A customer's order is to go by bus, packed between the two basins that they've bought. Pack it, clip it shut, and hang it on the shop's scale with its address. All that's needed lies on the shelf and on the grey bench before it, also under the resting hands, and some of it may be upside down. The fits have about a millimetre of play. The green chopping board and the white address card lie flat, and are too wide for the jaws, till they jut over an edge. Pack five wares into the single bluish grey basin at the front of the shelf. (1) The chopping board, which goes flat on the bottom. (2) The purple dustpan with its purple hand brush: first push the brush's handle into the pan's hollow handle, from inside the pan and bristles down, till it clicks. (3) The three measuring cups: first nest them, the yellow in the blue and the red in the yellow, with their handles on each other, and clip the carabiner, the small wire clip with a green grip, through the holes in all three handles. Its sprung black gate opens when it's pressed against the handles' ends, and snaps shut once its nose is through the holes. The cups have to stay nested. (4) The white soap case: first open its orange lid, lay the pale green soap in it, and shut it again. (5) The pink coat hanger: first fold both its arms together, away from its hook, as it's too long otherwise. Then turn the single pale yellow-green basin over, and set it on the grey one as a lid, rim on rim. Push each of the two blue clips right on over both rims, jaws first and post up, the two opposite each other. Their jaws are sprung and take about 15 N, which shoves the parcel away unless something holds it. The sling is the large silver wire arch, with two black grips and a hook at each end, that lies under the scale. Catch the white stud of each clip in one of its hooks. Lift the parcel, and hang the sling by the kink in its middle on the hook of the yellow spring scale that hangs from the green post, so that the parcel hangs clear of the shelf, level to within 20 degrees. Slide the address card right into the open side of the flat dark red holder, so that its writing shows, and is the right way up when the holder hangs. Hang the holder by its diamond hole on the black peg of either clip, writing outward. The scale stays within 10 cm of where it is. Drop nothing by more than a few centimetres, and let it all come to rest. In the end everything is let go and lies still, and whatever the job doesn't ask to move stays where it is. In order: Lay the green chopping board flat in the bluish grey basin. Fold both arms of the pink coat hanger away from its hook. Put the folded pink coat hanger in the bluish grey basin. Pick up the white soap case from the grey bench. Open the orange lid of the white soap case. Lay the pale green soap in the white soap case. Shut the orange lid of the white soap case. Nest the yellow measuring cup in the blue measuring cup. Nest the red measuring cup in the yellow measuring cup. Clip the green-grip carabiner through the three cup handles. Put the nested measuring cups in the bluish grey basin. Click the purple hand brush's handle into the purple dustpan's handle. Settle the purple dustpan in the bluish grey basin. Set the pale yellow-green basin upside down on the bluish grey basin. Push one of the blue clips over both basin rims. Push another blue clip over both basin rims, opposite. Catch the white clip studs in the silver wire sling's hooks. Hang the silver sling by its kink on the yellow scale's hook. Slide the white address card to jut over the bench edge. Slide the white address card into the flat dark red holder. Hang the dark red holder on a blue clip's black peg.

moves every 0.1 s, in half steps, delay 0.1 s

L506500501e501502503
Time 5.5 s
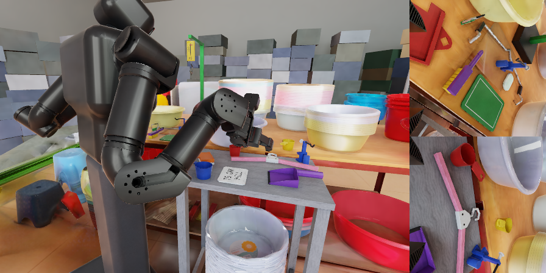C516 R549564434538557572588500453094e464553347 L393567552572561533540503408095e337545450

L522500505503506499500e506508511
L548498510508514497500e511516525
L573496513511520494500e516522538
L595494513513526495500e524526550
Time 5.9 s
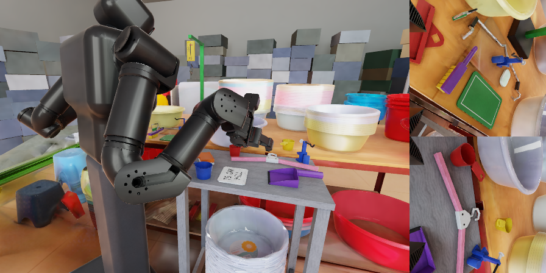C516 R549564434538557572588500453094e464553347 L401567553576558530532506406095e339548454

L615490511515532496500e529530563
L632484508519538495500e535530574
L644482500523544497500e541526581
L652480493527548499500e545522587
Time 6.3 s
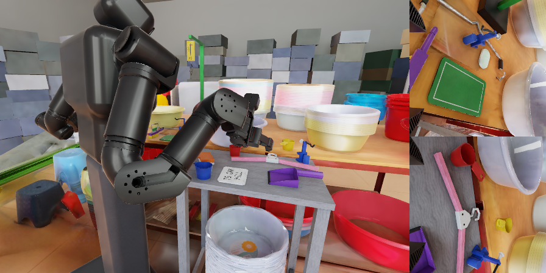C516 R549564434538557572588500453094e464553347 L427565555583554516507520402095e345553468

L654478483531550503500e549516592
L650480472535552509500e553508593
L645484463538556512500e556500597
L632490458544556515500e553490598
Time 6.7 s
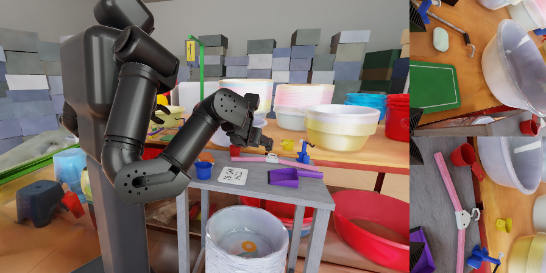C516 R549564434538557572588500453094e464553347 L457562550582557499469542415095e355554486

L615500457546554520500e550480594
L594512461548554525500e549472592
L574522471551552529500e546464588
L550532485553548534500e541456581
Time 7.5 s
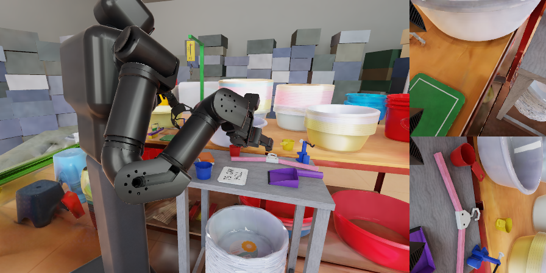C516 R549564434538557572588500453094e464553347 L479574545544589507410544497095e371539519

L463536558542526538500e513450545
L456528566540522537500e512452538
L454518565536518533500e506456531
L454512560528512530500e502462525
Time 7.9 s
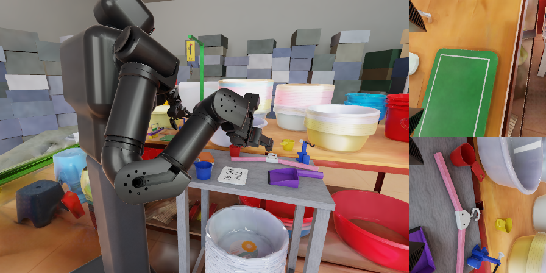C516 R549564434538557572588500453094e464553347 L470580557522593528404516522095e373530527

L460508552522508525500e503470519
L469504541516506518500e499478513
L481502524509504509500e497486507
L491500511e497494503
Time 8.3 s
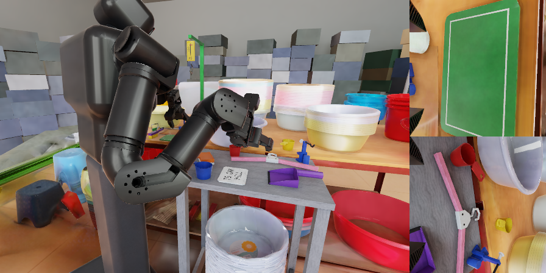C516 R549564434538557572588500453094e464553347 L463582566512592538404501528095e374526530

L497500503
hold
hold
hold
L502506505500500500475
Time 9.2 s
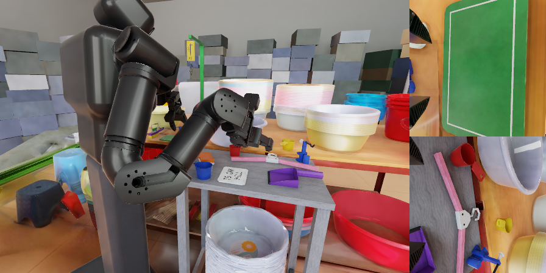C516 R549564434538557572588500453094e464553347 L464585569512591539404501528070e375526530

L503522508
L505524504
L502522501
L501520498
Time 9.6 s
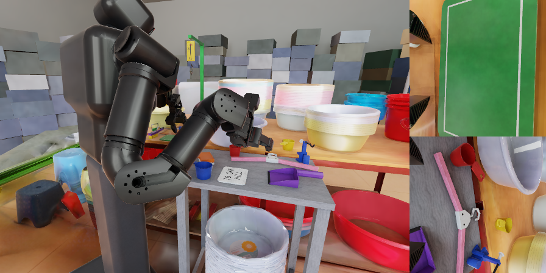C516 R549564434538557572588500453094e464553347 L464589570512591539404501528070e375526530

L498514484499504502500
L499506473499508502500
L499502478500508500500
L496504479500510500500
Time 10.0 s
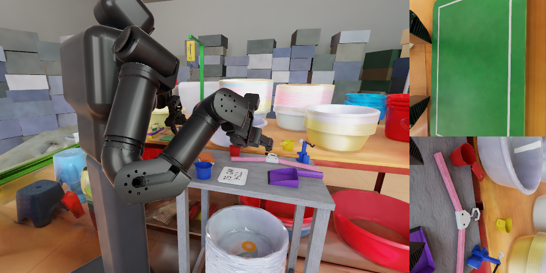C516 R549564434538557572588500453094e464553347 L464590567514591539405501531070e375527529

L497504472499514502500
L499504478499510502500
L500504476500510500500
L498504471500514500500
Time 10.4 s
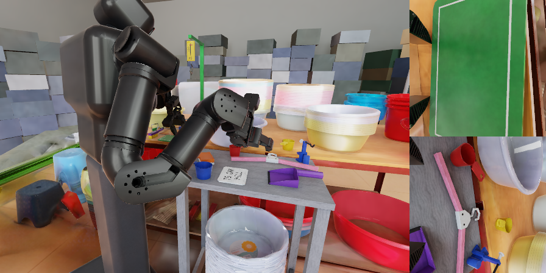C516 R549564434538557572588500453094e464553347 L464590563517591538408501539070e373526529

L497504477499512502500
L497502477499512502500
L496502474499514502500
L497502477500512500500
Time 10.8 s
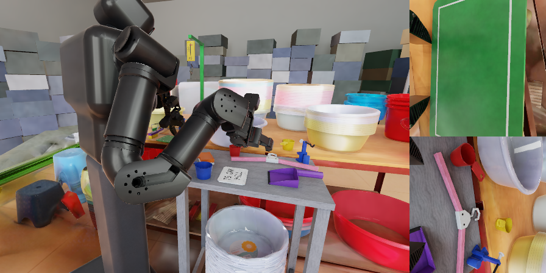C516 R549564434538557572588500453094e464553347 L464590558520591536412500547070e371526529

L496504479498510499500
L494504478499510502500
L494504478499510502500
L495504482499508502500
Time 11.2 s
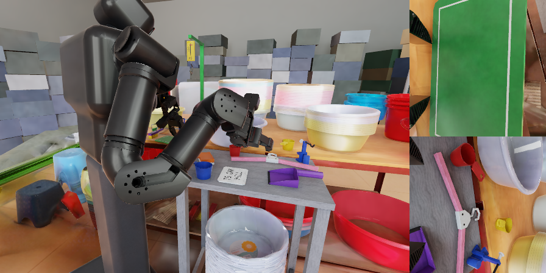C516 R549564434538557572588500453094e464553347 L464590554522591534416500553070e369525529

L495504491
L497504497
L500492500
L501480503
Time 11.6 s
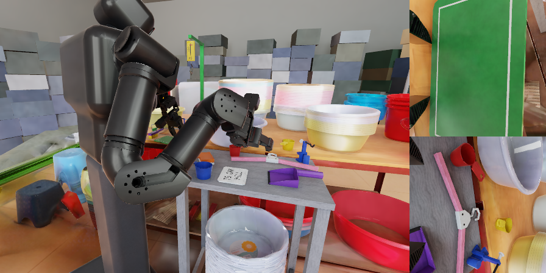C516 R549564434538557572588500453094e464553347 L463590553522592534416500555070e369525530

L504476506
L505472509
L504470506
L504472506
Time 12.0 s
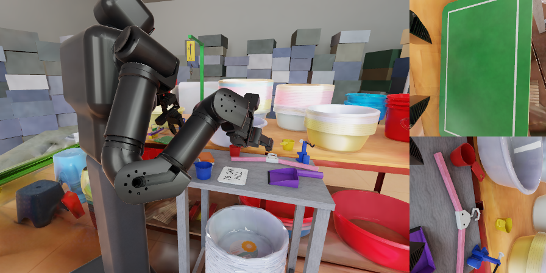C516 R549564434538557572588500453094e464553347 L464585554522592534416500555070e369524530

L502484505
L501494503
hold
hold
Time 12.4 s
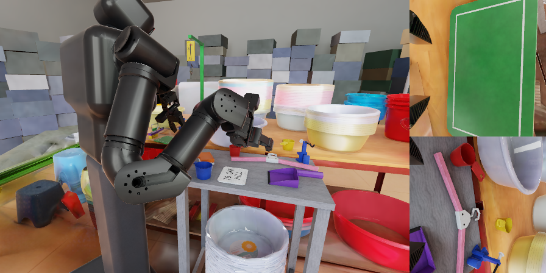C516 R549564434538557572588500453094e464553347 L464584554522592534416500555070e367522530

L495494491496496489500
L490490483494492480500
L481492479493492477500
L481494474493492477500
L480494476492492479500
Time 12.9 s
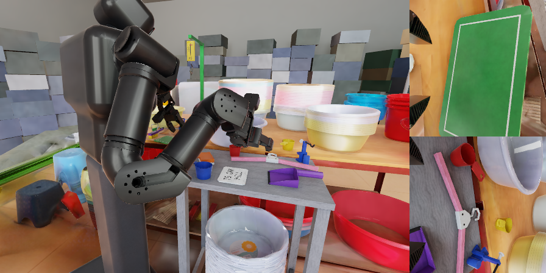C516 R549564434538557572588500453094e464553347 L462581551536588531415517549070e358519528

L483496473492492479500
L483496475492490479491
L482496472492492479491
L481498474492492479493
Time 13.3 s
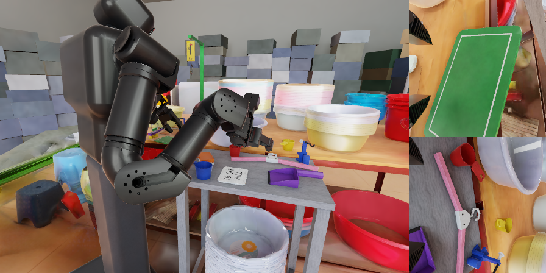C516 R549564434538557572588500453094e464553347 L460579546549582529416535542064e346512526

L481500474492492479489
L480502471492492479491
L479502473491492481494
L480504471491492481490
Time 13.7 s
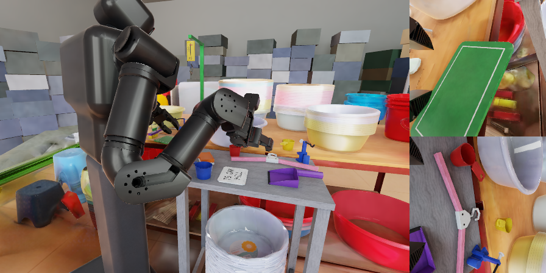C516 R549564434538557572588500453094e464553347 L457577542561574528421551535054e339502524

L480504471492490479491
L479508469491492481493
L476508470493492482489
L477506472493492482491
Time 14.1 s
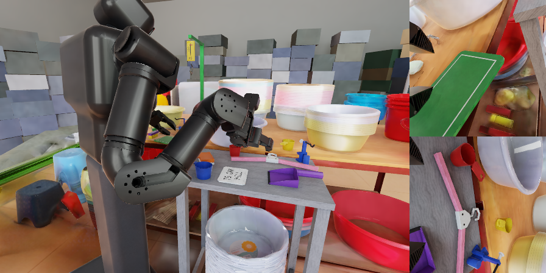C516 R549564434538557572588500453094e464553347 L454576537571564529430565528044e336494523

L476506470491492481494
L482506481494494489500
L482508481495494491491
L483502479495492482492
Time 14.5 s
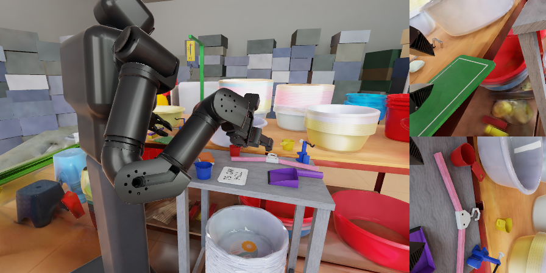C516 R549564434538557572588500453094e464553347 L451575533577556531437575522037e335492523

L477506472494492480494
L482508481494494489500
L482510481494494489500
L483506479495492481500
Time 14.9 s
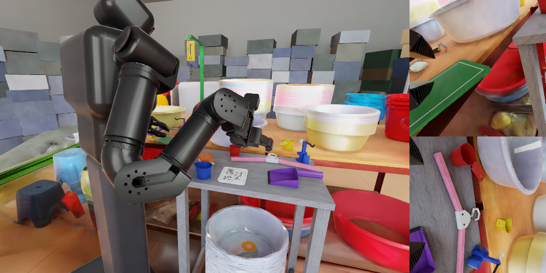C516 R549564434538557572588500453094e464553347 L448575530582546533446583517031e335493522

L477514472493490482500
L481512483494492489500
L480514485497492488500
L481514483497490481500
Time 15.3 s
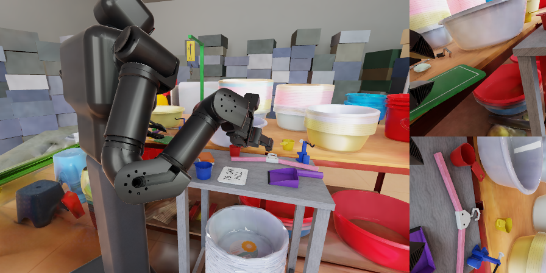C516 R549564434538557572588500453094e464553347 L445575526586536537457590512031e333498520

L477522477493490482500
L482516486496492489500
L483518488499492488500
L483518488496490483500
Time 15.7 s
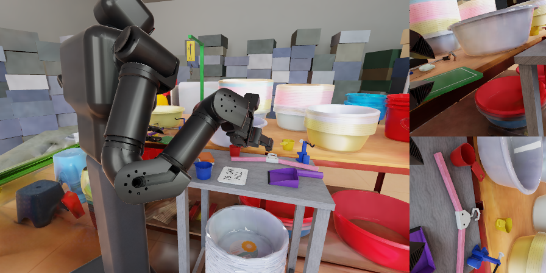C516 R549564434538557572588500453094e464553347 L442577523587526541468595508031e332506517

L481526487496490485500
L485520489498492486500
L490516493498494495500
L491516496498494495500
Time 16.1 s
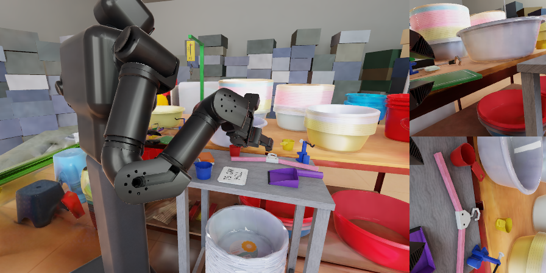C516 R549564434538557572588500453094e464553347 L440581521587519546477597504031e331513513

L493514497498494490500
L493518497498492490500
L495516498500492491500
L493516497500494491500
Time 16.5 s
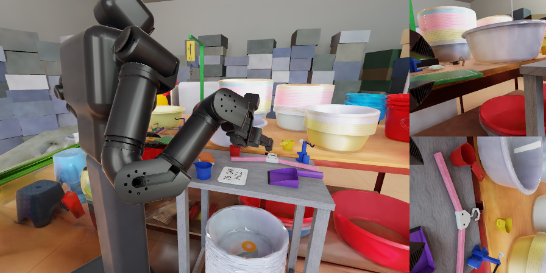C516 R549564434538557572588500453094e464553347 L439583520586512550484599502031e331518510

L492514499499494493500
L494512499498496495500
L496510498498496495500
L497510501500496496500
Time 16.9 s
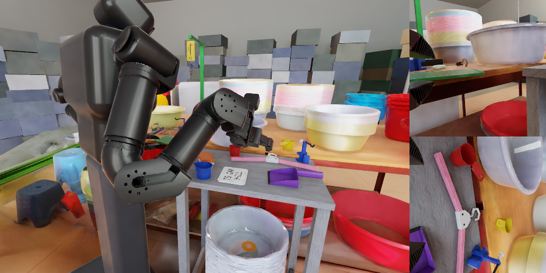C516 R549564434538557572588500453094e464553347 L438585520585508553489599501031e331522507

L498510499500496496500
L496510498500496496500
L496510498499496493500
L496512498498496495500
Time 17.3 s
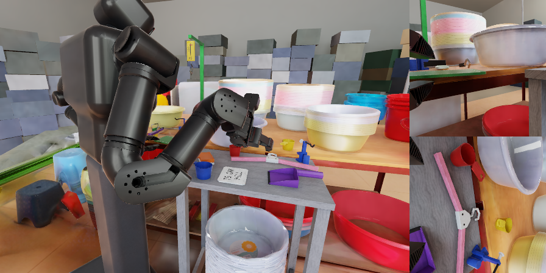C516 R549564434538557572588500453094e464553347 L437586520584505555494600501031e331525505

L497512501500496496500
L498510499500496496500
L496510500498496495500
L496510498498496495500
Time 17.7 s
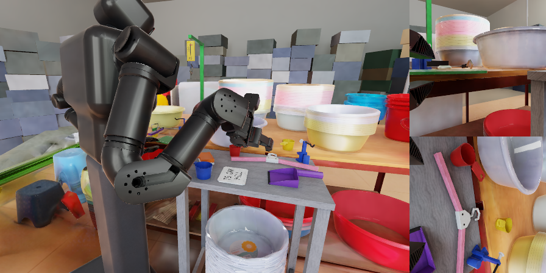C516 R549564434538557572588500453094e464553347 L437588520582502557498600500031e331528502

L498510499500496496500
L498508499
L497506501
hold
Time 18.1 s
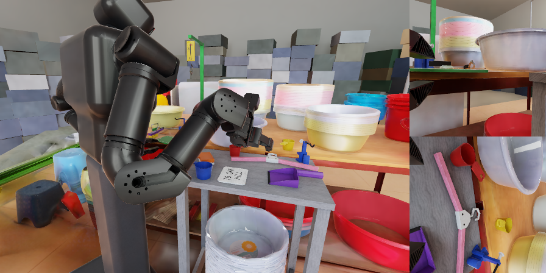C516 R549564434538557572588500453094e464553347 L437589520581500558500600500031e332530501

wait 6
L510500507
L519500513
L525496518
L526496520
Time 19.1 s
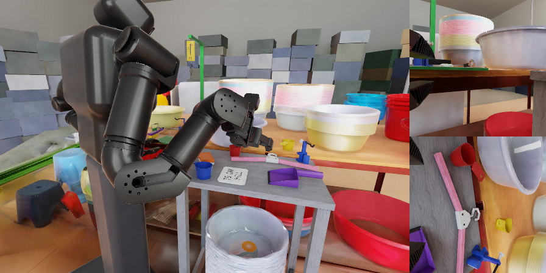C516 R549564434538557572588500453094e464553347 L439590522581501558499600499031e333530501

L520496515
L520496515
L523498517
L516496514
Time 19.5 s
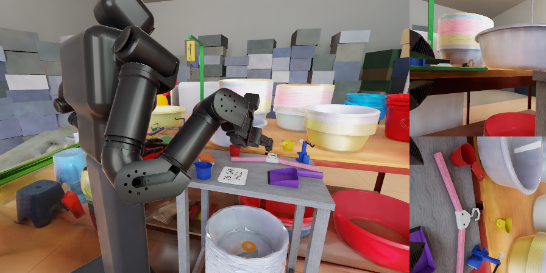C516 R549564434538557572588500453094e464553347 L443590525581501558499600499031e334532502

L516496514
L519498513
L519496513
L510496507501500498469
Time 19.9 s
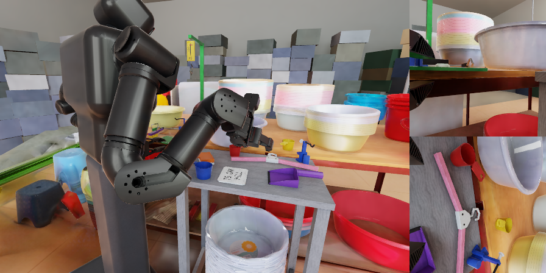C516 R549564434538557572588500453094e464553347 L446590527581501558500600500031e336533502

L505496504501500498469
L501498503500500500478
hold
L502500501500500500495
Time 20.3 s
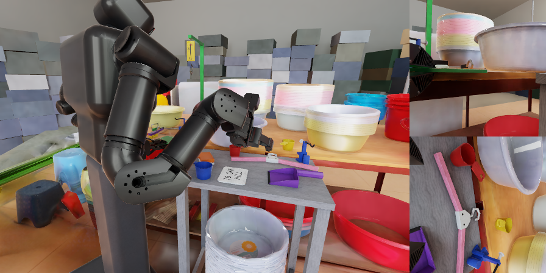C516 R549564434538557572588500453094e464553347 L446589527581500558500600500005e336533502

L502500501500500500495
L499488502
L499476502
L502468501
L502474501
L500474500
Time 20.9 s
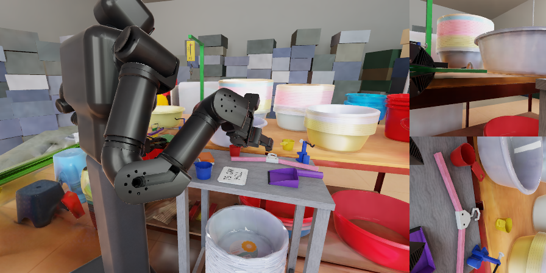C516 R549564434538557572588500453094e464553347 L447585527581500558500600499005e335531503

L499470502
L502466501
L502474501
L502486501
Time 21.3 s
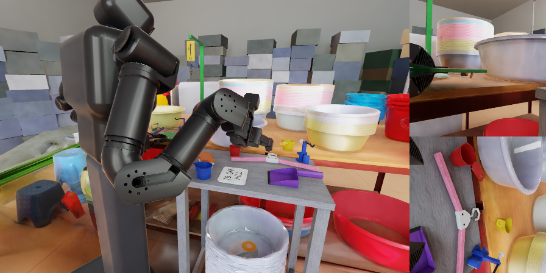C516 R549564434538557572588500453094e464553347 L447580527581500558500600499005e334529505

L499494502
L499496502
L501496503
L501494503
L501494503
L502496501
L500496500
L500496500
L500496500
L502496501
L502496501
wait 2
L524474515497494492495e509512500
L584408548483484473495e533542495
